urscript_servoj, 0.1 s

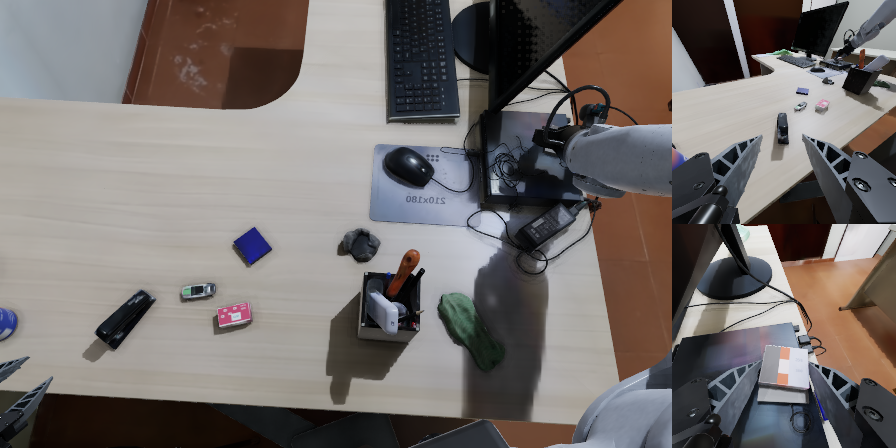R joints 5 -31 -72 -71 147 -12 -10, 456 -579 52, 55 -38 -74, -56 -83 1, 52. L joints 125 -33 -112 -77 -38 -13 -68, 312 398 126, 54 -69 -48, -79 -61 0, 49. Camera 104 10 836, 38 -13 -92, -32 -95 0
servoj([0.0880, -0.5491, -1.2544, -1.2429, 2.5718, -0.2140, -0.1823]) # right
rq_move(95) # right
servoj([2.1842, -0.5710, -1.9536, -1.3475, -0.6648, -0.2258, -1.1905]) # left
rq_move(102) # left

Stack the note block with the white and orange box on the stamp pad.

rq_move(222) # right
rq_move(101) # left
